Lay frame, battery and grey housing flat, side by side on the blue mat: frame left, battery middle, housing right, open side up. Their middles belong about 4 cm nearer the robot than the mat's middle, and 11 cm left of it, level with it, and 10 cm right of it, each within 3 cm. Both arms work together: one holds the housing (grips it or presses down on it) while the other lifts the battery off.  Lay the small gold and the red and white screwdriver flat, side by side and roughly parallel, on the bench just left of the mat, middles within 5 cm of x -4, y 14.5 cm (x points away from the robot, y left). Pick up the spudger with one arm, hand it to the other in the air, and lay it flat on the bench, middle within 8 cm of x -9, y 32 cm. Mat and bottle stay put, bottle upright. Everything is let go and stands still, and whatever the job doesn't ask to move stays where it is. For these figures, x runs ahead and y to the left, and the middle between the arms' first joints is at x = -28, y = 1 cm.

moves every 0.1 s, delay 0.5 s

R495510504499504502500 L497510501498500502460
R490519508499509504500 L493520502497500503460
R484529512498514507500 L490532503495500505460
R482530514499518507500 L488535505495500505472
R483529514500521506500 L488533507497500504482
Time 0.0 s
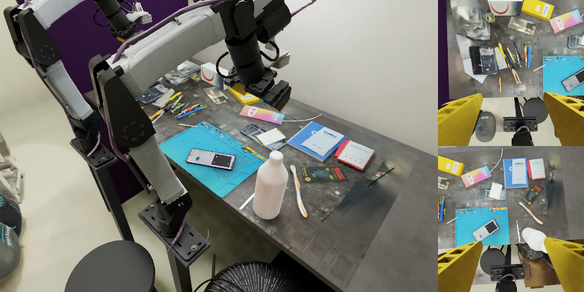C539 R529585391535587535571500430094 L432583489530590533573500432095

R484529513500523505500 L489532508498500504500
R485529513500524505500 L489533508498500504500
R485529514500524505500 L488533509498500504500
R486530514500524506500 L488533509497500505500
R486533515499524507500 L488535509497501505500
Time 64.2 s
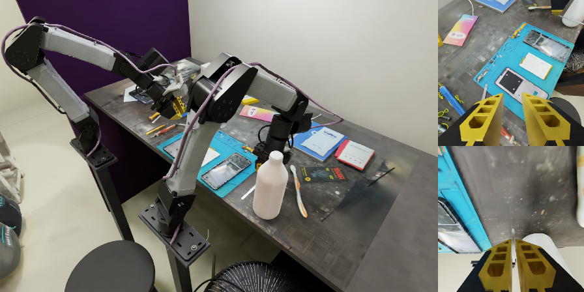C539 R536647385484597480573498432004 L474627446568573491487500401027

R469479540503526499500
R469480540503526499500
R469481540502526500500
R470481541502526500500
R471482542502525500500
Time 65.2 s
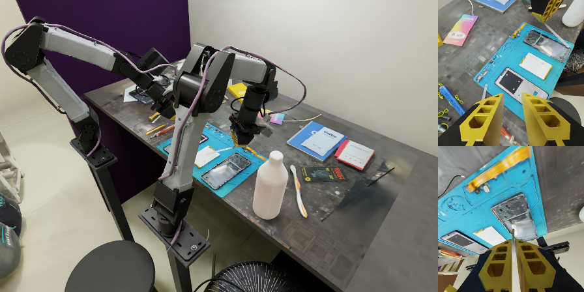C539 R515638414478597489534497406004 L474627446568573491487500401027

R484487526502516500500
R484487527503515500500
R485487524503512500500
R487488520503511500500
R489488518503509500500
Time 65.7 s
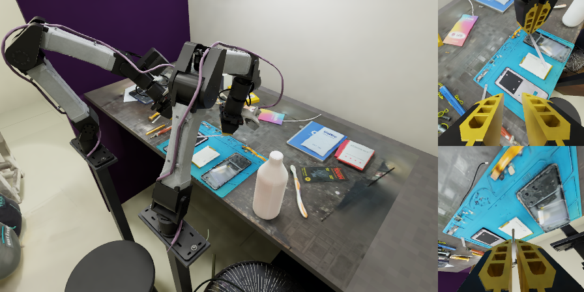C539 R505637428476597494508496400004 L474627446568573491487500401027

R490488517503508500500
R490488516503507500500
R490487515503506500500
R490487515504506500500
R491487515504505500500
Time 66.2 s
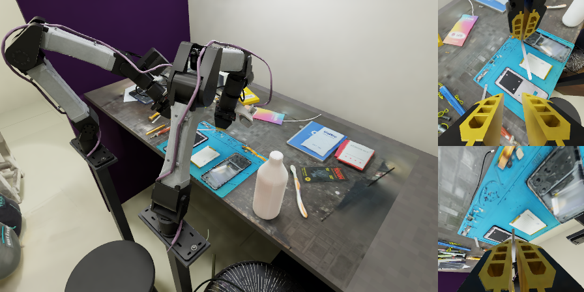C539 R501637434476597497495495400004 L474627446568573491487500401027

R492488512504504500500
R494488510503503500500
R495488508503502500500
R495488508503501500500
R495488507503500500500
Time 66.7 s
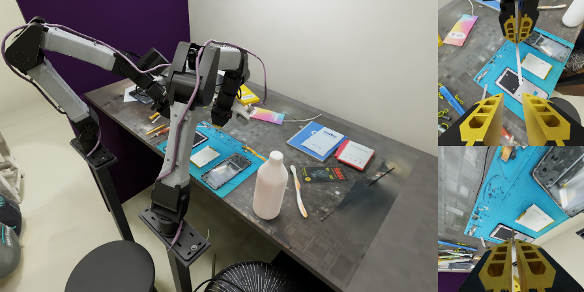C539 R499637438477597498488495401004 L474627446568573491487500401027

R495488507503500500500
R495490505
R496493501
R498495498
R499496498
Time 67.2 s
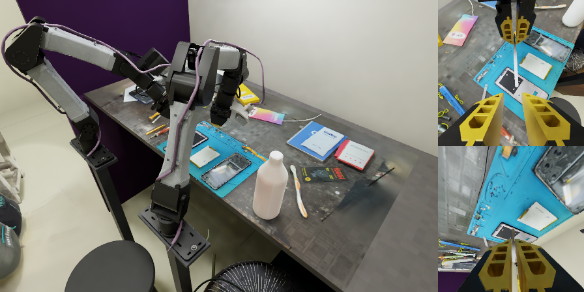C539 R499636439477597499486496401004 L474627446568573491487500401027

R500496499
R500496500
R500497500
R500497500
R500497500
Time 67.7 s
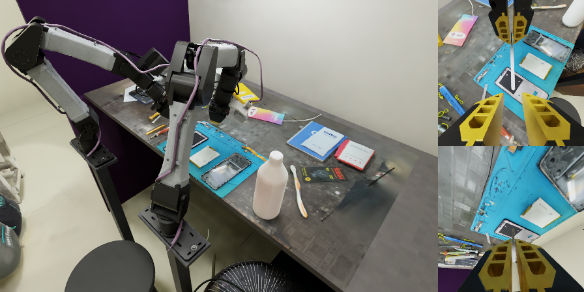C539 R497635441476597501486498401004 L474627446568573491487500401027

R500498500
R500498500
R500498500
hold
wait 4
L506504499
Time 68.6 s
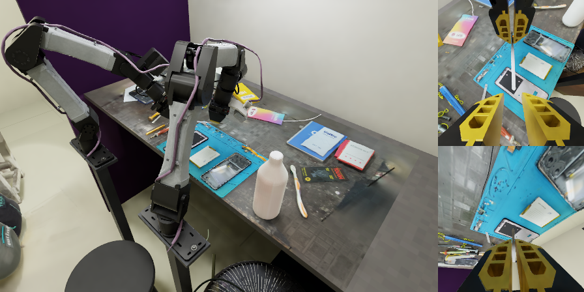C539 R497634441476597501486498401004 L474627446568573491487500401027

L511507498
L513509498
L514507500
L513503501
L513503501500498497500
L512502501
L511503502
L511504501
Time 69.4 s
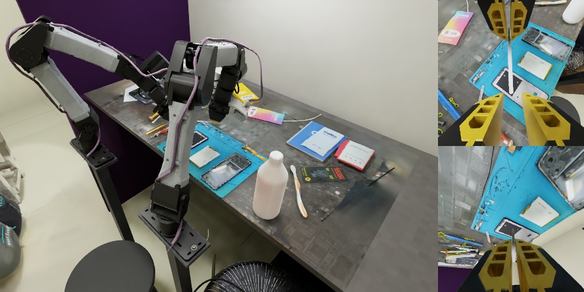C539 R497634441477597502486498401004 L475630445566574489485499401027

L509504501
L507502501
L505500502
L504499502
L504500502
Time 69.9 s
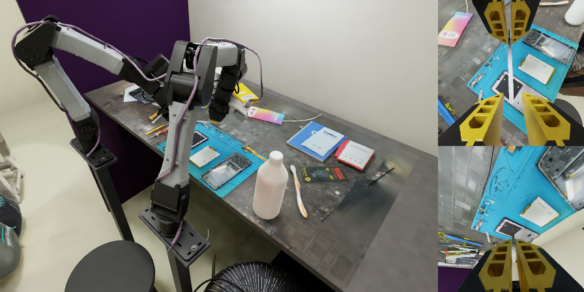C539 R497634441477597501486498401004 L478631444567573490486499401027

L503500502500499499478
L503500502500500499478
L502500501500500500490
hold
hold
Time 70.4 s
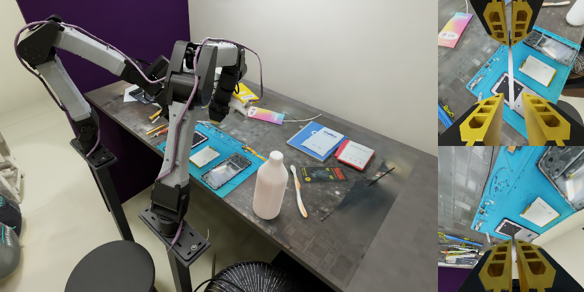C539 R497634441477597501486498401004 L480632444568573490486499401027

hold
hold
L500499500500500500506
hold
hold
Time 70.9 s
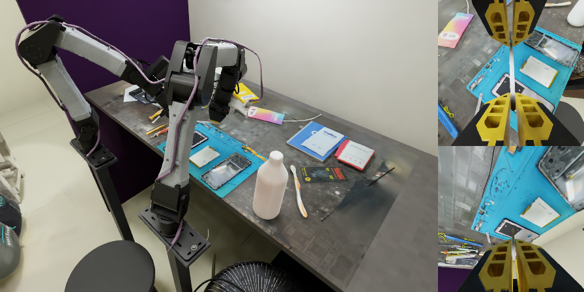C539 R498634441477597502486498401004 L480632445568573490486500401006

R499499500500500501524
R499499500500500501524
R500500499500500501514
hold
hold
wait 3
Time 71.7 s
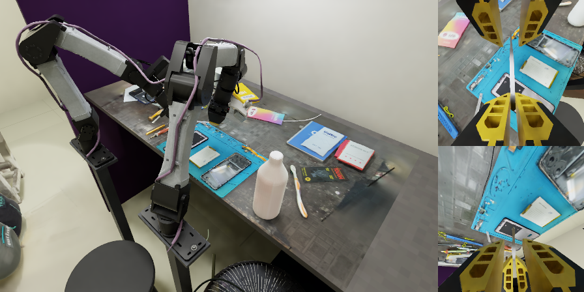C539 R497634441476597502486498401027 L480632445568573490486499401006

R505489499
R508478499
R518471499502500499500
R526471498503500498500
R532480493503500498500 L491499506
R534487492504499498500 L480501511500498500500
R529492494504498498500 L468502516
R525494497504498497500 L459506518500498501500
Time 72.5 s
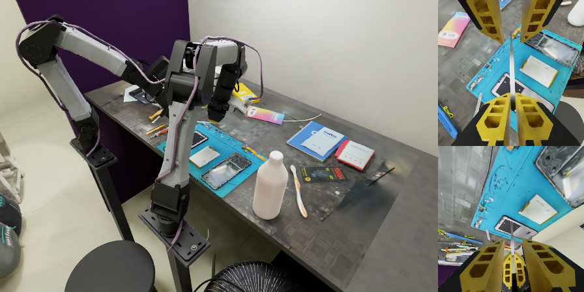C539 R497630441476597502486499401027 L480633445568573490486499401006

R516495501503497497500 L455510516499499503500
R510498503502498498500 L455512513498500503500
R506499503 L455513511498501503500
R506501503 L455513510498502503500
R506501503 L456513508498503503500
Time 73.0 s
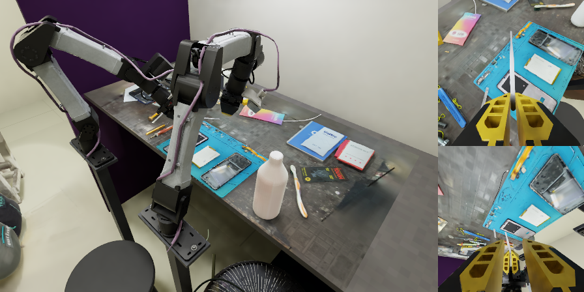C539 R510622438478597508484505401027 L474631451569572495491501400006

R506501504 L457513507497503503500
R505502504 L457513506497504502500
R503503502 L457513504496504502500
R502505501 L457513503496504502500
R501504501 L459512502496505501500
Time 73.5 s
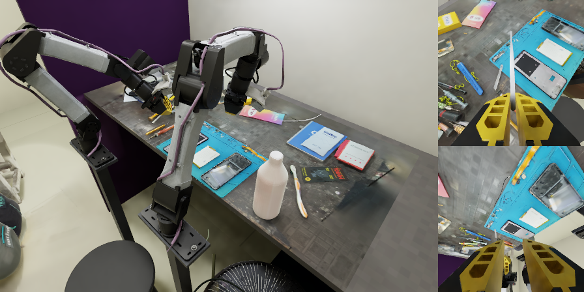C539 R511621438479597509485506401027 L460632460568573500498502400006

R501502501 L461510502496505500500
L463508504497505499500
L465503506498505498500
L466502507498505498500
L466502506498504498500
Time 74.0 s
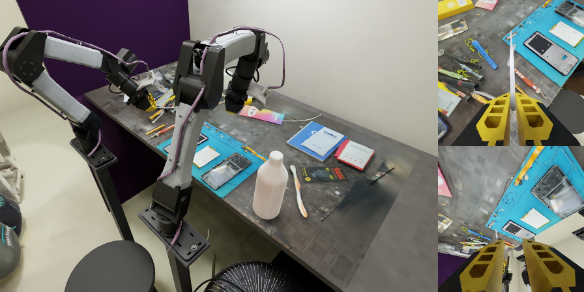C539 R511621439479597510486507401027 L443634470566575504504502400006

L467503505498504497500
L467503505498504497500
L468502506497503497500
L469504506497503497500
L470507505497502497500
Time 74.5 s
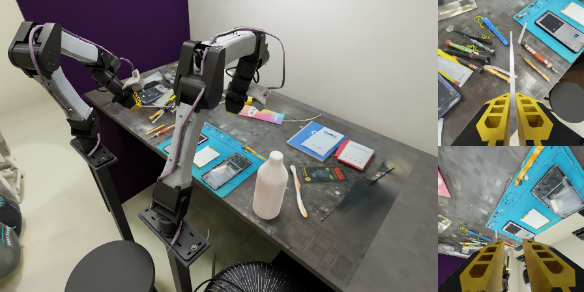C539 R511621439479597510486507401027 L424637479563577505507501400006

L476517500497502497500
L484522496496502497500
L490523494496502498500
L495516494497502498500
L498515493498501498500
